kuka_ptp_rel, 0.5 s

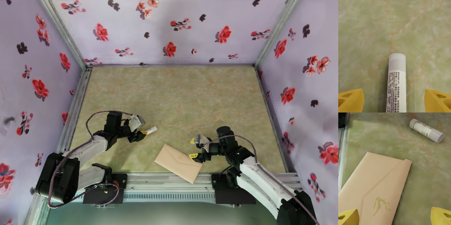R joints 28 39 12 -14 -44 -32, 131 -108 93, 16 87 -47, 98 -18 0, 59. L joints -17 67 22 0 33 29, 245 137 74, 41 -69 -60, -86 -51 -1, 50. Camera -160 -8 937, 50 1 -86, 0 -100 -1

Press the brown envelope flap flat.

R: PTP_REL {A1 0.13, A2 -0.02, A3 -0.14, A4 0.25, A5 0.14, A6 0.16}
R: GRIP(59.9)
L: GRIP(50.5)
